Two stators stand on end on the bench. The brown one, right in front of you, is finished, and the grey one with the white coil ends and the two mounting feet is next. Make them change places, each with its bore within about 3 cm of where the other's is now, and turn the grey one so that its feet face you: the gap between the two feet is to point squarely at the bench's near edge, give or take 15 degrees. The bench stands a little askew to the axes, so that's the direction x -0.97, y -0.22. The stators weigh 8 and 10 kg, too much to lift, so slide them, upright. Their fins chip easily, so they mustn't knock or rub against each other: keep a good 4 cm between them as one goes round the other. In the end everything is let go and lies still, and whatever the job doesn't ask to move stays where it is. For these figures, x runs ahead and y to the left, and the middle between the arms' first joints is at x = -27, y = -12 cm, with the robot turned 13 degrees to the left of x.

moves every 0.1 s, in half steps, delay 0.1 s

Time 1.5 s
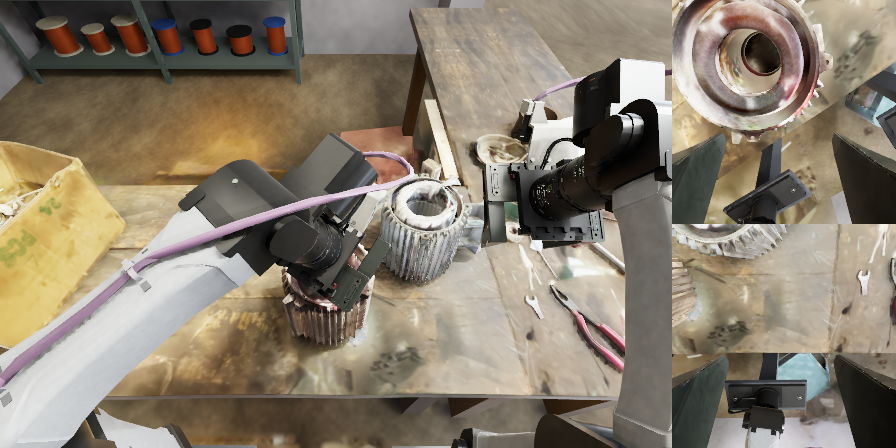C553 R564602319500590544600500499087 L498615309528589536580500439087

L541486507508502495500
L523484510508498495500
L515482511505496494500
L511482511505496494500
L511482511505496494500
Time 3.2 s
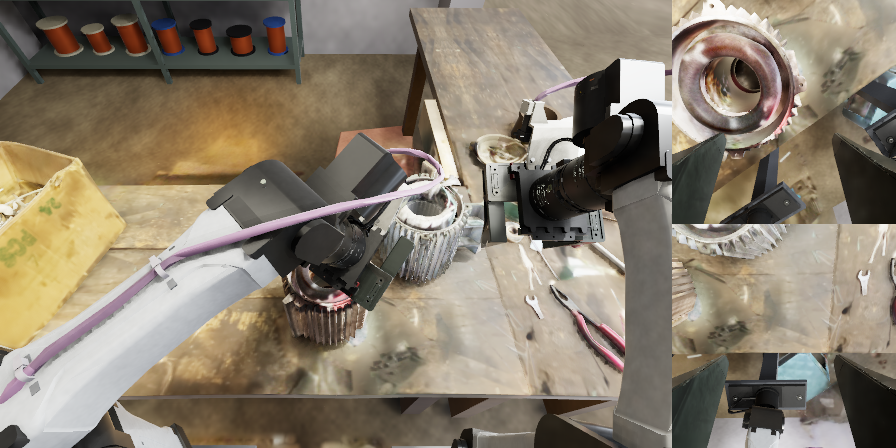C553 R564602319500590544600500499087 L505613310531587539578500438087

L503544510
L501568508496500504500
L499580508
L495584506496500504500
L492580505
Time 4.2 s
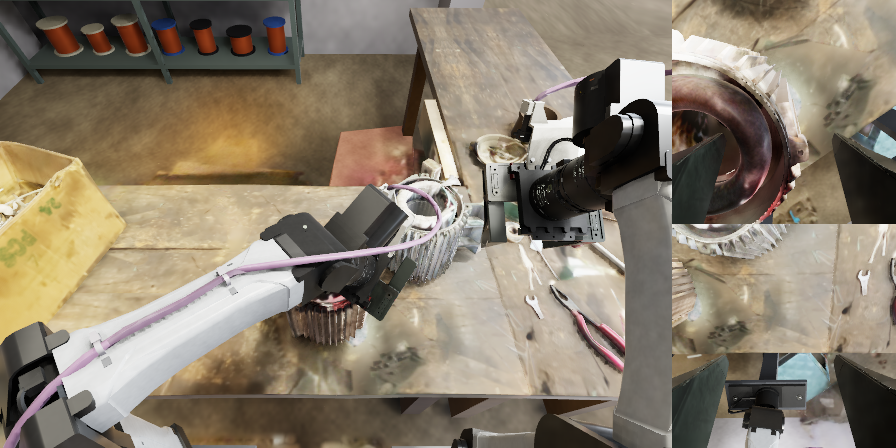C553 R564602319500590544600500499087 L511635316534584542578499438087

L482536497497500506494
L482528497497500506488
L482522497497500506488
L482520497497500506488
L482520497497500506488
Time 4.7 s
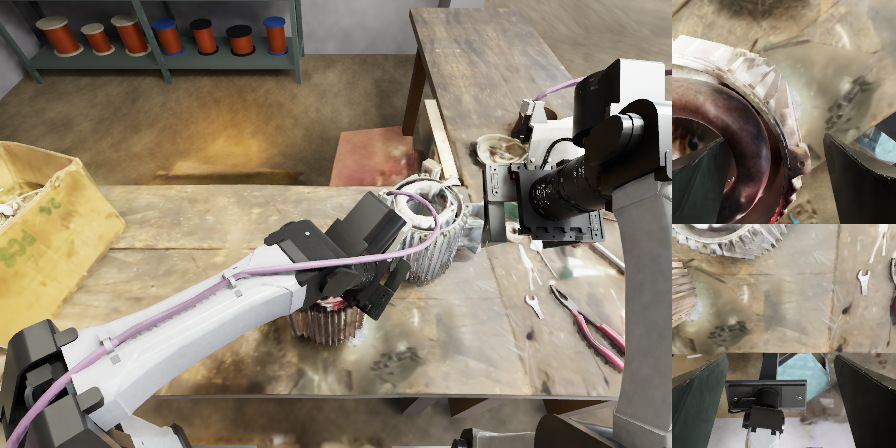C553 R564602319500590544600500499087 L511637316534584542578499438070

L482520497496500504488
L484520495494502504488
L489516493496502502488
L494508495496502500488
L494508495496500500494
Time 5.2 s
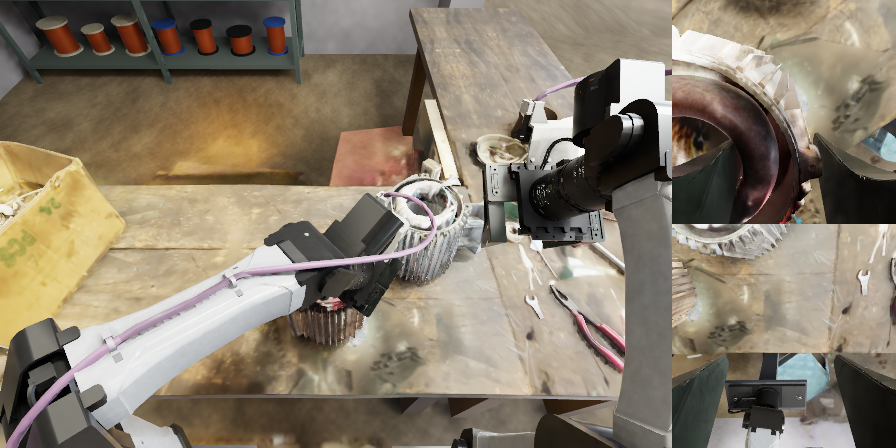C553 R564602319500590544600500499087 L509638317532585543579501439056

L494508495496500502494
L494508495496500502494
L494508495496500502504
L494508495
L494508495
L494508495
L494508495
L494508495
L494508495
L494508495
L494508495
L494508495
L496508496
L496508494
L474494526511492507500
L455480558523484512500
L440468577532478517500
L425456594540474523500
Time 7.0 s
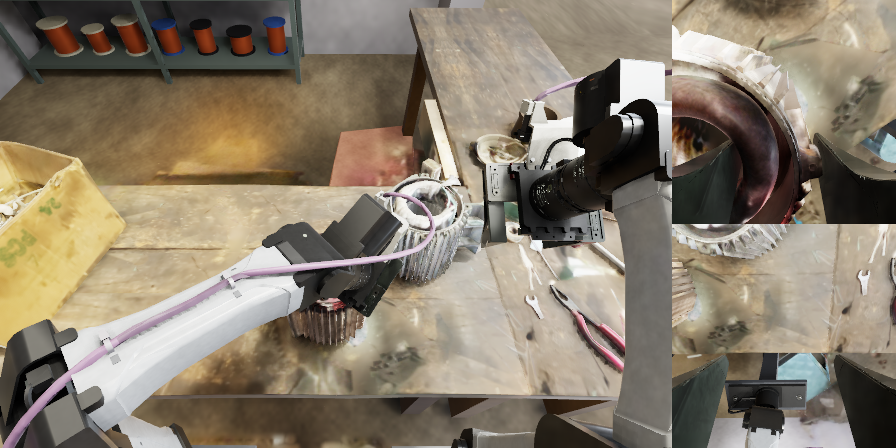C553 R564602319500590544600500499087 L509638317533584543579501438056

L418450601544470524500
L413446608546468526500
L405442614550466528500
L400436621553464530500
L392432625557460531500
L386426632559458535500
L381426640559456535500
L378424651559454535500
L375422659559452533500
L373422667559450535500
L372422671559446535500
L372420673559446537500
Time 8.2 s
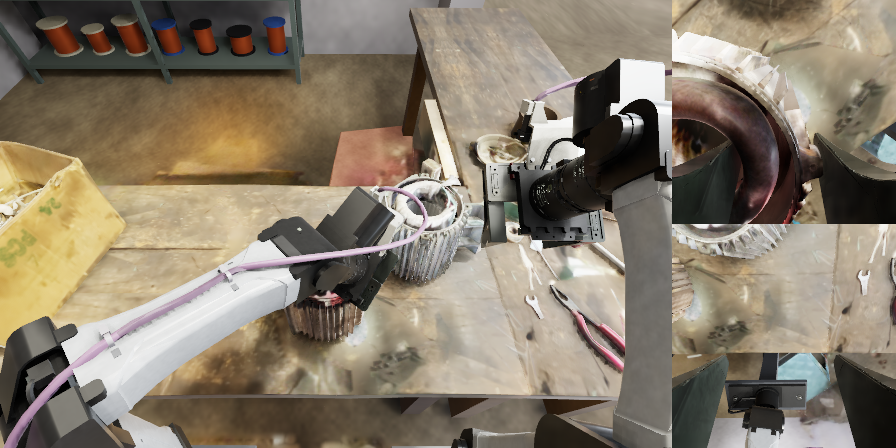C553 R564602319500590544600500499087 L508638319534584542579499439056

L372420671559446537500
L371418669559448537500
L371418667559448537500
L371418667559448539500
L371416667559450539500
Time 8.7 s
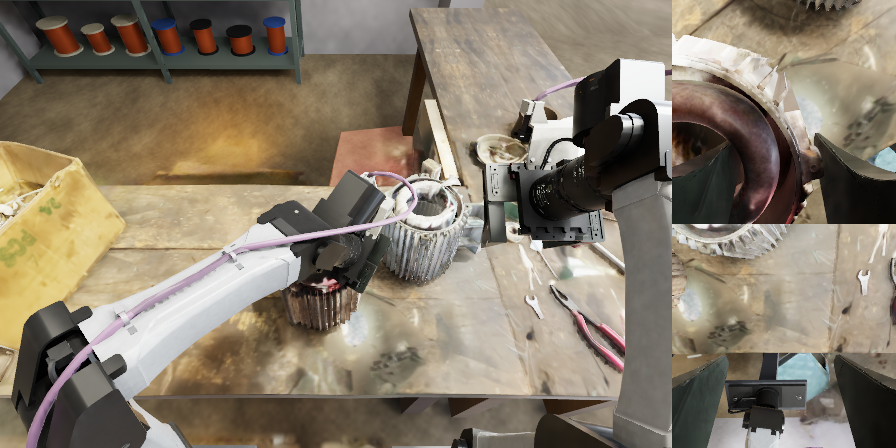C553 R564602319500590544600500499087 L506639326531584544583498444057

L369416669559450539500
L369416667559450539500
L367416667557452539500
L367414665557452539500
L367414665557452539500
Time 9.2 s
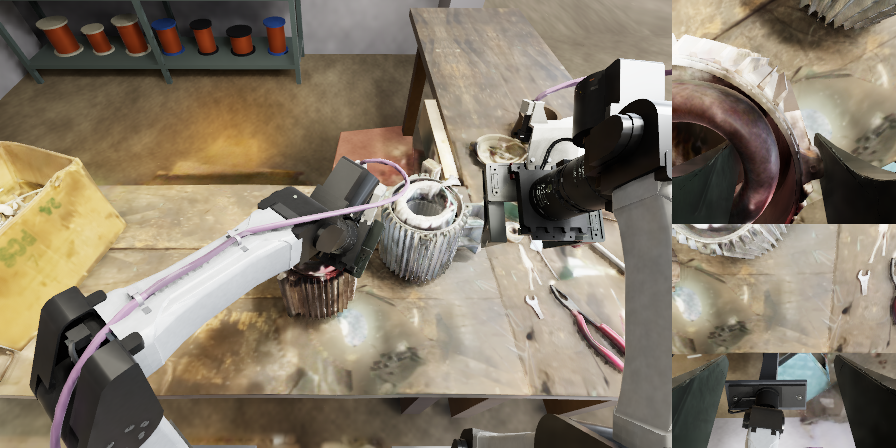C553 R564602319500590544600500499087 L504639333529584546586498449057

L367414665557454539500
L367414663555454538500
L367412661555456540500
L367412659555456538500
L366412657555458538500
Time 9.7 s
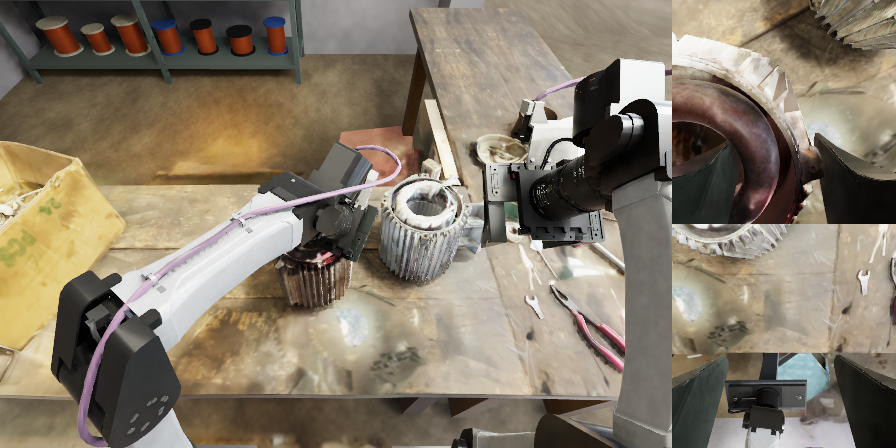C553 R564602319500590544600500499087 L502639340526584547589498454056

L366412657555458538500
L366412657555458538500
L364412658553458538500
L368412647553460540500
L373412637553462540500
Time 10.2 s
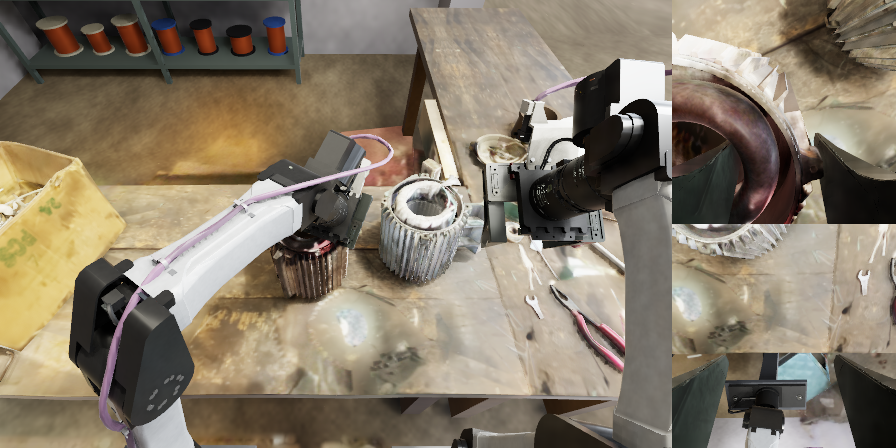C553 R564602319500590544600500499087 L500639346524584548591498459056

L410434600541476531500
L445456569528486522500
L483478532511498513500
L517498493496508504500
L516498497498508504500
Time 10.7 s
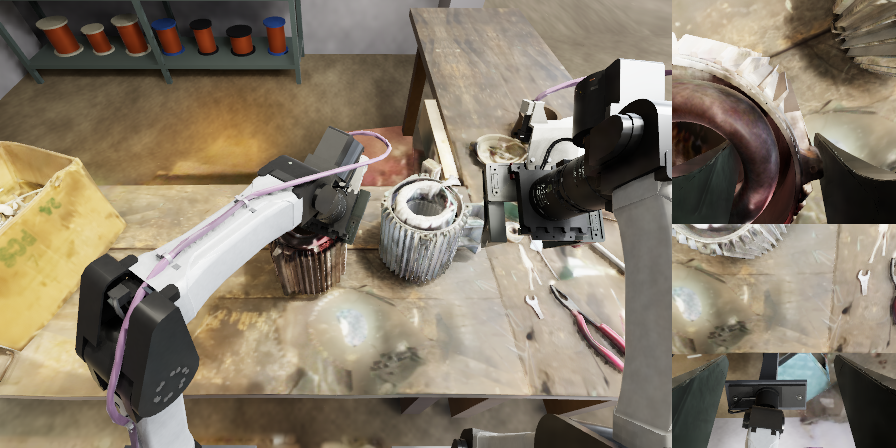C553 R564602319500590544600500499087 L499639348523585548591498460056

L514496503500506502500
L512494505500506504500
L512494505500506504500
L512494505502506504500
L512494505502506504500
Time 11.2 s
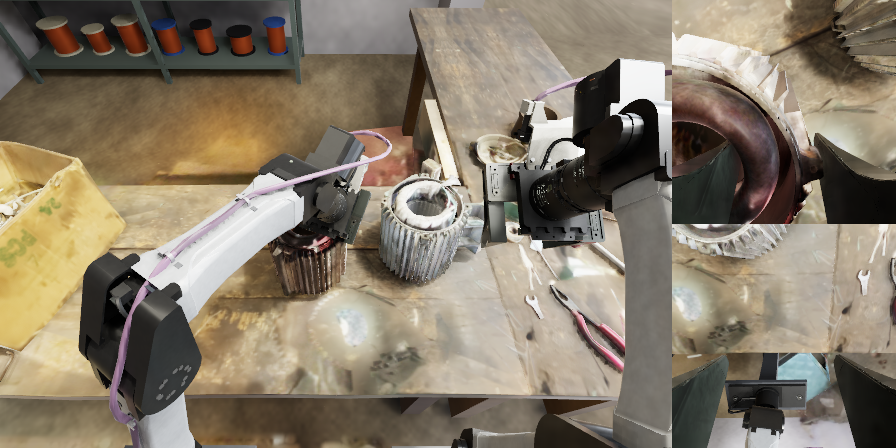C553 R564602319500590544600500499087 L499639348522585547591499460056

L510496505504506502500
L508496505504504502500
L506496503504504502500
L506496505504504502500
L506496503
L506496503
L506496503
L506496503
L506498503
L506496503
L506498502
L506496502
L504498502
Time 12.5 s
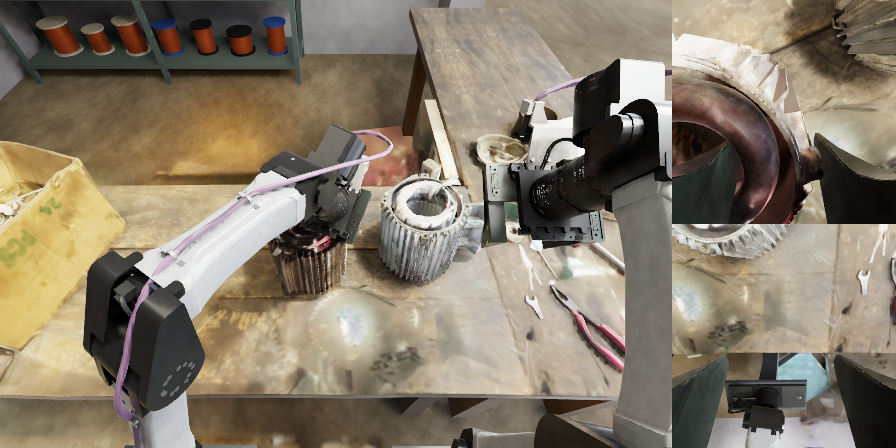C553 R564602319500590544600500499087 L499639348521586546591499459056

L504498502
L504498502
L504498502
L480486530514494505500
L454474556527486512500
L438460571533482515500
L421446587540476519500
L417440591544474520500
L410434596546472522500
L404430600548470524500
L398424607550468526500
L391418611554466528500
L385412614556464527500
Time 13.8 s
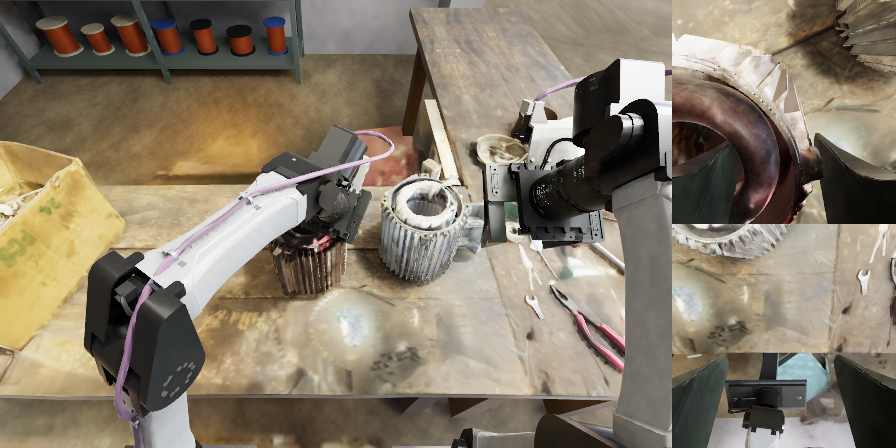C553 R564602319500590544600500499087 L499639348520586547591501459057

L381412620554464528500
L378410624552462526500
L376410629550462524500
L374410633548460522500
L371410637548460522500
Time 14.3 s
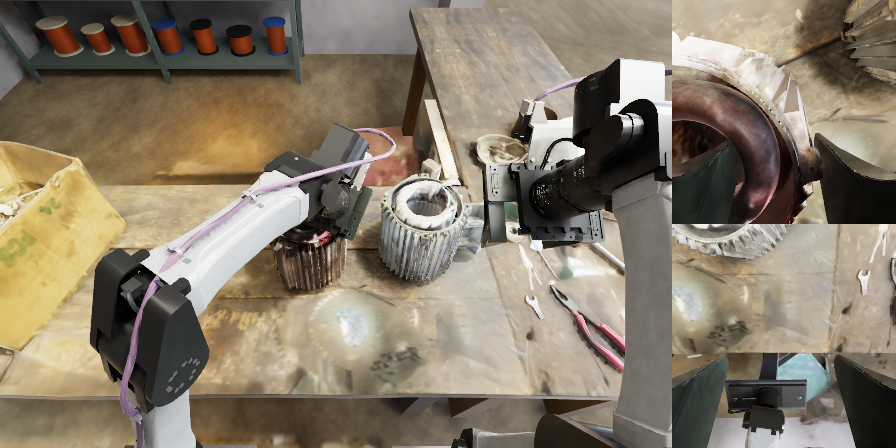C553 R564602319500590544600500499087 L499639352518584551591504460057

L369410637548460520500
L500500500500500500500
L500500500500500500500
L496496498
L492496501
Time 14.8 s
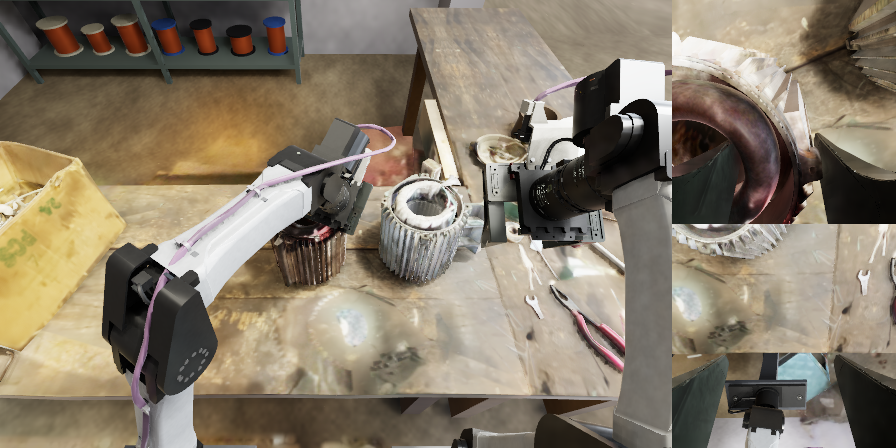C553 R564602319500590544600500499087 L499639354517584551591506460057

L474478528512490497500
L454460554520486496500
L441442569528482498500
L430422582536478501500
L425414586540476503500
L419406591542474503500
L414400595547472504500
L408394600548472504500
L404388604551470506500
L399380609553468506500
L395378613555466508500
L391374619555466508500
L390374625555464508500
L389374634553462506500
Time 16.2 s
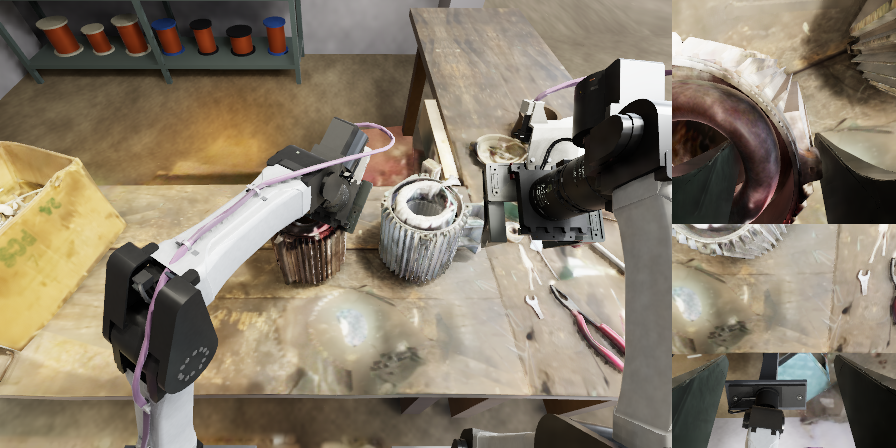C553 R564602319500590544600500499087 L499638356518584552591506460057

L387374636553462506500
L385374634553462506500
L382374630551462506500
L382374626549462506500
L380374624549460506500
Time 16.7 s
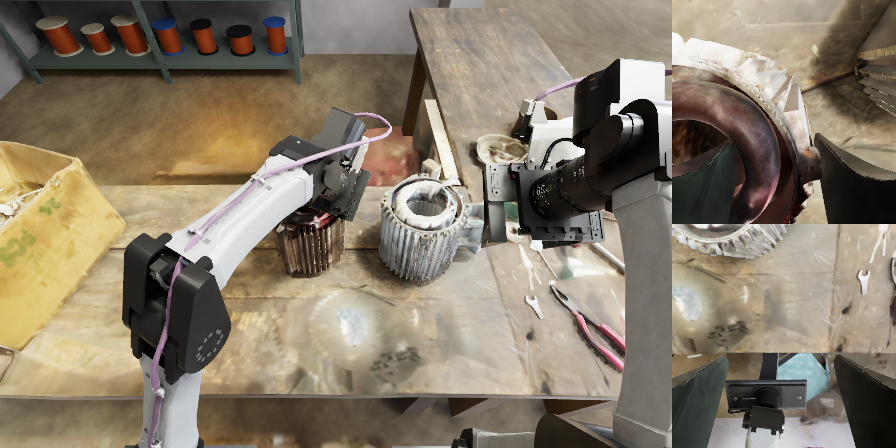C553 R564602319500590544600500499087 L499638363517583554592507462057

L500500500500500500500
L500500500500500500500
L494496498
L490496501
L468472525510490495490
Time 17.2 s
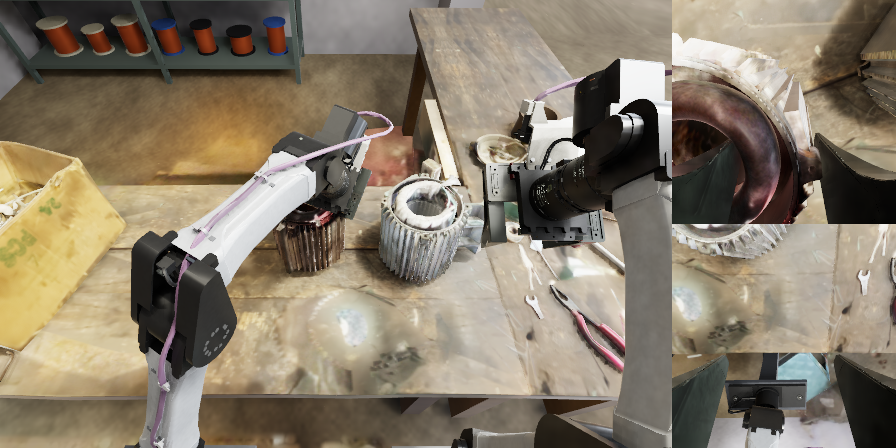C553 R564602319500590544600500499087 L499638363515583553592507462057

L446450551515484493490
L431426566526480496490
L416400579538476497490
L411390584542476499490
L403382588544474500490
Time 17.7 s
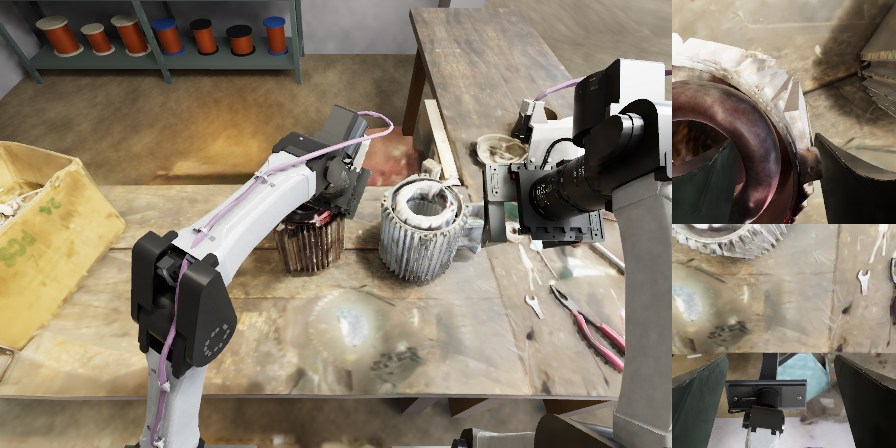C553 R564602319500590544600500499087 L499638363515583553592507462057

L397376591546472500490
L393368593550470502490
L388362598552468502490
L382354600554468504490
L376348604556466503490
L372344607558464503490
L369342615558462503490
L367342621556460503490
L366342627556458503490
L364342630558456503490
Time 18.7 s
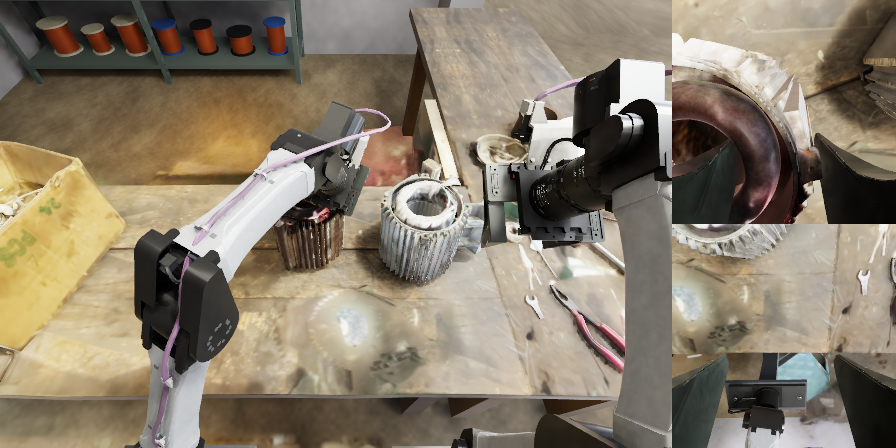C553 R564602319500590544600500499087 L498638366516583553592507462057

L362342626556456503490
L359342620556456503490
L357342616554456504490
L357342614554456504490
L355342614554456504490
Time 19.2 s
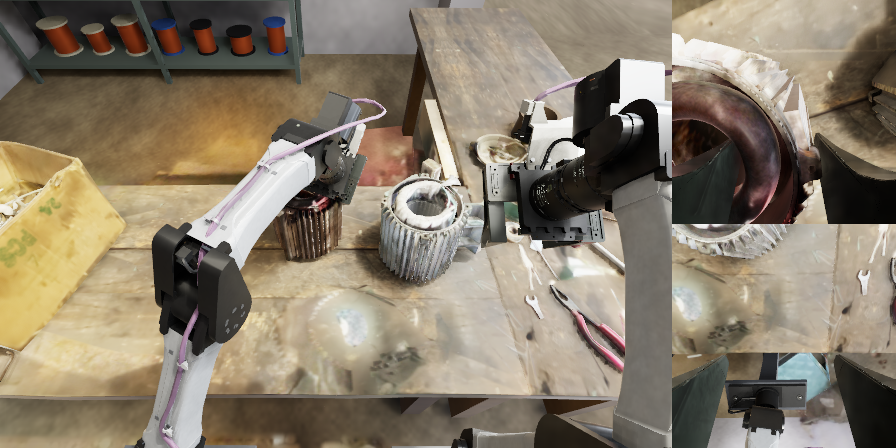C553 R564602319500590544600500499087 L497638373514582555593508464057

L353344614554454504490
R493504511500510502500 L349348611554454504490
R488510519500520506500 L346352607552454504490
R472524548501550514500 L344356601552454504490
R454540572500576520500 L341358597552454502490
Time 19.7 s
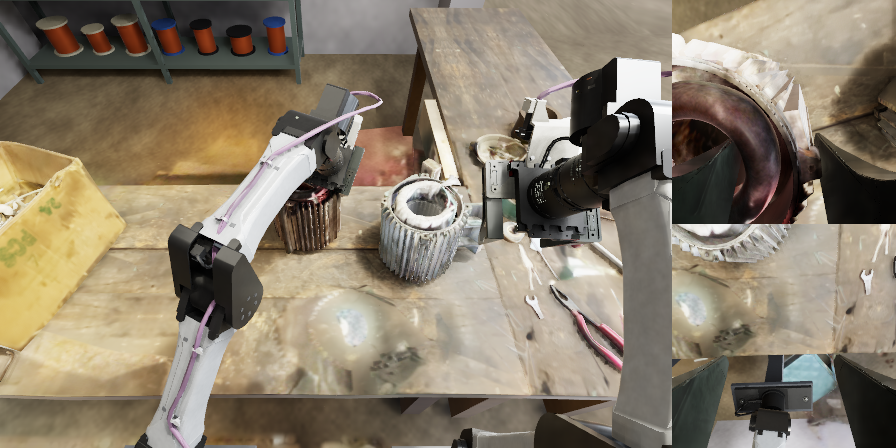C553 R563602321501589545600502493087 L496638379513582556594508466057

R445552583496594526500 L343358591550454504490
R447554583494608529500 L345358587550454504490
R454544578498606524500 L379396568534462499490
R458528580506600520500 L414434549518472497490
R473510562511580513500 L450474522501480492490
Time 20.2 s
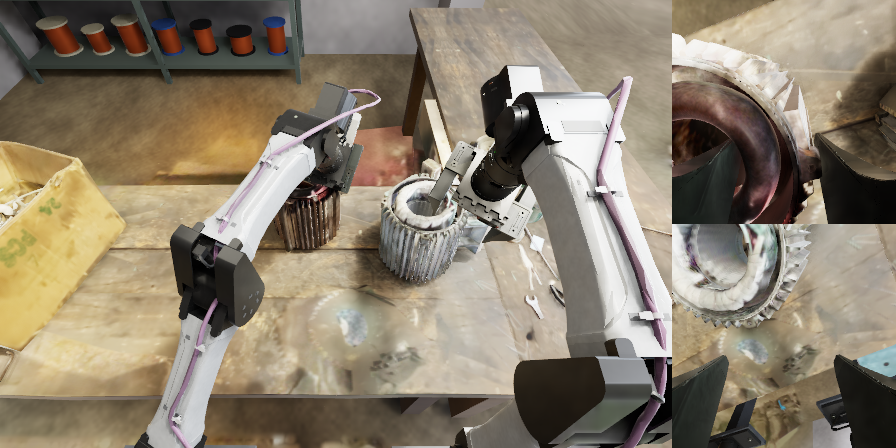C553 R551614336510593536581513443087 L496638380513582556594507467057

R484500547511560509500 L486514495485488485490
R494492529510538503500 L482512499487486485490
R499490518508522501500 L478508504489484487490
R501490510506512498500 L478508504491484485490
R501490508504506498500 L478508504491484485490
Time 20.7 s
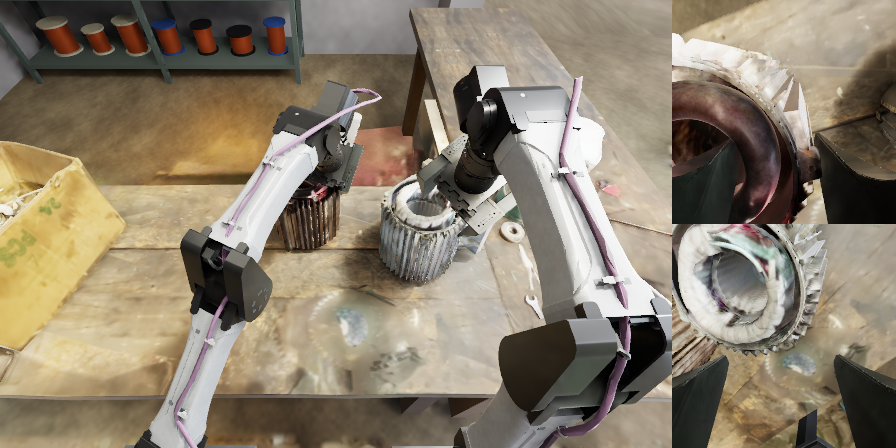C553 R548616343516593534559519421087 L496638380512583554594508467057

R501490508504502496500 L478510502491484485490
R501492508 L478508504491484485490
R502494504 L478510502491486487490
R502496502 L480508504491486487490
L480508502491486489490
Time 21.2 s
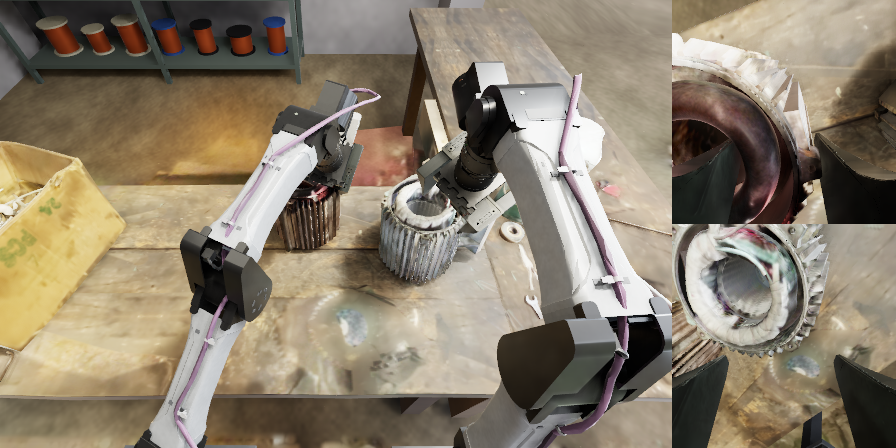C553 R548615344517592535558519421087 L496638380514583553594506467057

L480506504493488491490
L480504506496488494490
L480504504498488498490
L480502506500490502490
L480504506500492506490
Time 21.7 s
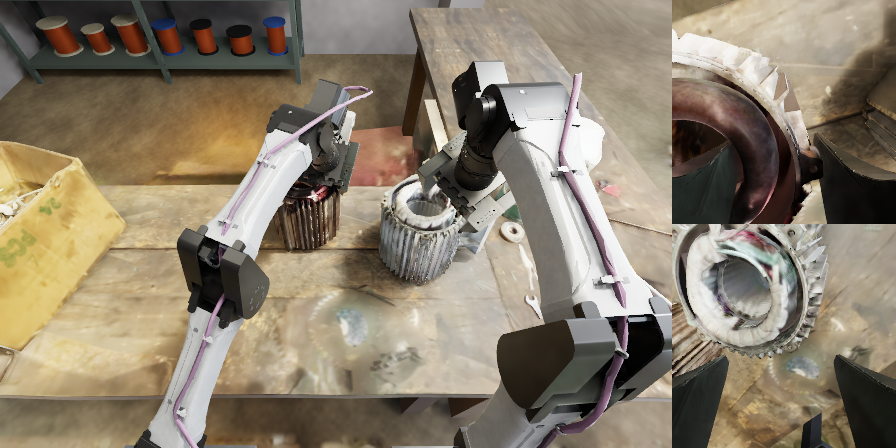C553 R548615344518592535558519421087 L496639379519584551595498469056

L482502503500494506490
L482502505500494506490
L482502505500494506490
L482500505502494506490
L482502505502494506490
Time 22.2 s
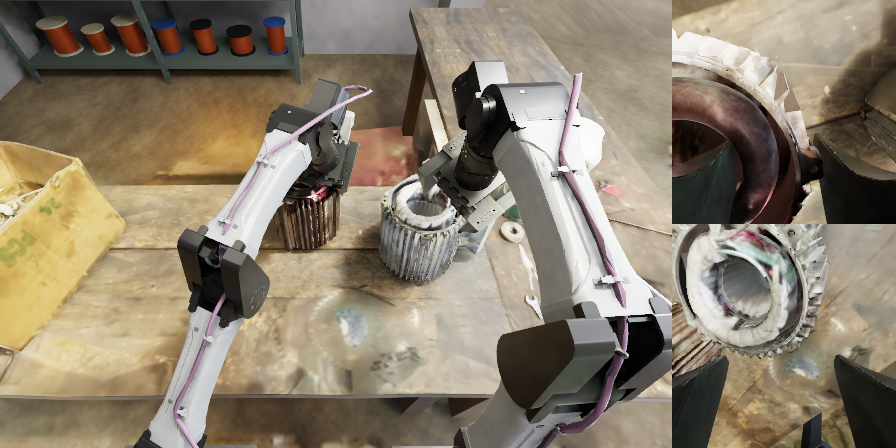C553 R548615344518592535558519421087 L496639379519584550595497470056

L482502503500494506490
L482502503500496506490
L484502505502496506490
L484502505502496506490
L484502503500494506490
L484502503500494506490
